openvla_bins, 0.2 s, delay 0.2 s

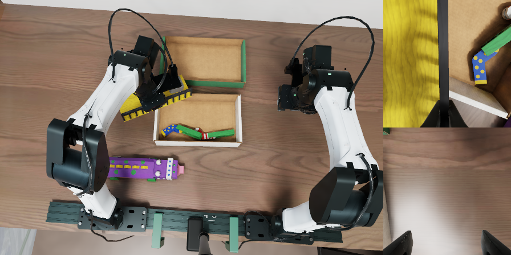R 289 -74 840, -1 8 100, 100 4 0, 56. L -104 -78 869, 19 26 95, 40 86 -32, 6. Camera 925, 1 -31 -95

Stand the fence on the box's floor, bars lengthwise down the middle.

128 128 128 128 128 128 158 140 132 127 129 131 139 0
